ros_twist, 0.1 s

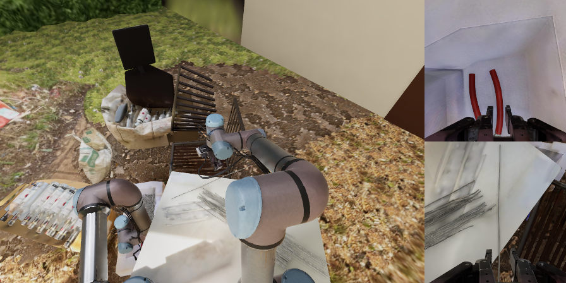R 550 -15 133, 0 0 -100, 91 42 0, 30. L 417 489 -470, 3 -12 -99, 7 99 -12, 21. Camera -106 20 974, 71 -2 -71, -4 -100 -1

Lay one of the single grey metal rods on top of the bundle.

right_twist: {linear: {x: -0.002, y: -0.001, z: -0.089}, angular: {x: 0.00, y: 0.00, z: 0.00}}
right_gripper: {position: 0.030}
left_twist: {linear: {x: 0.000, y: 0.018, z: 0.096}, angular: {x: 0.00, y: 0.00, z: 0.00}}
left_gripper: {position: 0.021}
